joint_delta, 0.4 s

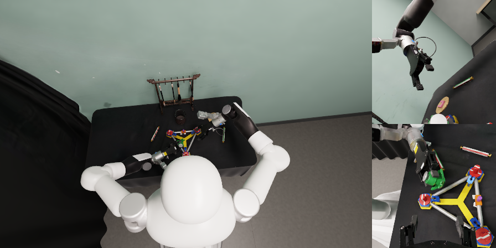R joints 82 43 -88 -71 49 20 75, 443 -84 197, -22 73 -65, 97 9 -23, 67. L joints -65 49 120 -89 0 -34 40, 401 39 134, 44 -90 4, -58 -31 -75, 34. Camera 0 -2 1267, 44 0 -90, -5 -100 -2

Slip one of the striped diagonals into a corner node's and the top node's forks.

R590546458453407420527501 L500500500500500500500466
